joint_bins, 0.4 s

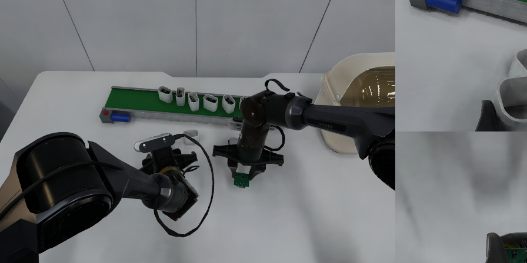R joints 35 116 -77 4 60 42, 280 -85 78, -16 5 -99, -16 -99 -2, 37. L joints -56 118 -48 -93 -54 30, 335 134 78, 76 31 -57, 36 -93 -2, 47. Camera -13 33 677, 58 0 -82, -1 -100 0

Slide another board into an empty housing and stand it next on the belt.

139 86 169 97 87 130 0 145 114 127 144 182 165 4
